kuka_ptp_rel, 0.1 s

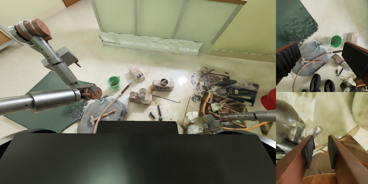R joints -73 25 1 -96 16 45 -25, 301 -646 53, 16 -23 -96, 92 39 6, 24. L joints -132 -107 74 -120 34 135 -18, 589 442 465, 30 0 -95, 60 -77 19, 72. Torso joints 10. Base. Camera 154 -1 930, 48 0 -88, 1 -100 1

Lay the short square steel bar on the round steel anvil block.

R: PTP_REL {A1 -0.23, A2 0.00, A3 0.71, A4 0.20, A5 1.47, A6 0.14, A7 1.91}
R: GRIP(23.0)
